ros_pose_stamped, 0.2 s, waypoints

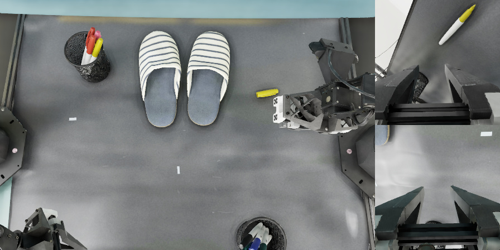R 37 -224 136, 7 29 -96, -4 -96 -29, 32. L -226 177 125, -24 -56 -80, 74 43 -52, 31. Camera -159 -21 784, 28 1 -96, 2 -100 -1
right_pose: {position: {x: 0.0369, y: -0.2237, z: 0.1364}, orientation: {x: -0.989, y: 0.024, z: -0.030, w: 0.145}}
right_gripper: {position: 0.0318}
left_pose: {position: {x: -0.2263, y: 0.1771, z: 0.1245}, orientation: {x: 0.431, y: 0.844, z: -0.318, w: 0.023}}
left_gripper: {position: 0.0313}

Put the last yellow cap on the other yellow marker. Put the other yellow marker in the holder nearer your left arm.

right_pose: {position: {x: 0.0616, y: -0.2209, z: 0.1317}, orientation: {x: -0.984, y: 0.125, z: -0.023, w: 0.128}}
right_gripper: {position: 0.0320}
left_pose: {position: {x: -0.2286, y: 0.1803, z: 0.1168}, orientation: {x: 0.477, y: 0.825, z: -0.298, w: 0.049}}
left_gripper: {position: 0.0319}
